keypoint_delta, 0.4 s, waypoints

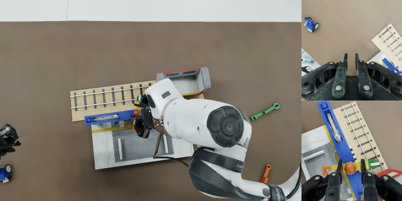R -35 638 64, -49 86 16, 27 -2 96, 31. L -387 614 -38, 0 100 0, 60 0 80, 19. Camera 873, 1 99 15, 100 -1 0

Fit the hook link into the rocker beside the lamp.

R592486508481488481510513483 L500500500503500504497500496
